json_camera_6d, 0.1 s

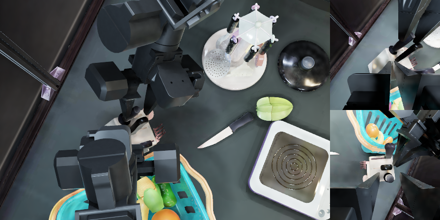R -46 0 631, -28 75 60, -81 15 -57, 36. L -74 53 646, -5 -49 87, 100 -6 2, 5. Camera 796, 1 -16 -99
{"right": {"position": [-0.046, 0.000, 0.631], "rotation": [0.517, 0.648, -0.560, -0.808, 0.154, -0.568], "gripper": 0.036}, "left": {"position": [-0.074, 0.053, 0.646], "rotation": [-0.044, -0.870, -0.492, 0.998, -0.062, 0.020], "gripper": 0.005}}

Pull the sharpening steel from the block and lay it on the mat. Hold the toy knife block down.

{"right": {"position": [-0.049, 0.003, 0.636], "rotation": [0.523, 0.646, -0.556, -0.805, 0.159, -0.572], "gripper": 0.036}, "left": {"position": [-0.074, 0.056, 0.651], "rotation": [-0.046, -0.879, -0.474, 0.998, -0.063, 0.019], "gripper": 0.005}}
